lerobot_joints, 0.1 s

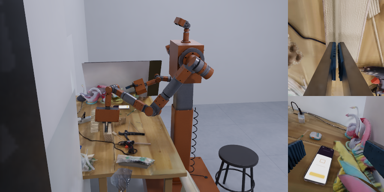R joints 70 -69 -83 -119 13 29 -9, 395 -401 154, 94 -1 -33, 10 -95 31, 88. L joints -126 -97 130 -74 -13 102 45, 569 178 78, 11 1 -99, -99 -6 -11, 3. Camera 475 1776 901, -10 -93 -34, -99 10 0
{"right_j1.pos": 69.7, "right_j2.pos": -69.3, "right_j3.pos": -83.0, "right_j4.pos": -118.8, "right_j5.pos": 12.7, "right_j6.pos": 29.0, "right_j7.pos": -9.2, "right_grip.pos": 100, "left_j1.pos": -125.5, "left_j2.pos": -97.3, "left_j3.pos": 129.8, "left_j4.pos": -74.3, "left_j5.pos": -13.2, "left_j6.pos": 101.7, "left_j7.pos": 45.3, "left_grip.pos": 3}

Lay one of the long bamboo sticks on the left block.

{"right_j1.pos": 69.7, "right_j2.pos": -69.3, "right_j3.pos": -83.0, "right_j4.pos": -118.8, "right_j5.pos": 12.7, "right_j6.pos": 29.0, "right_j7.pos": -9.2, "right_grip.pos": 100, "left_j1.pos": -125.5, "left_j2.pos": -97.3, "left_j3.pos": 129.8, "left_j4.pos": -74.3, "left_j5.pos": -13.2, "left_j6.pos": 101.7, "left_j7.pos": 45.3, "left_grip.pos": 2}
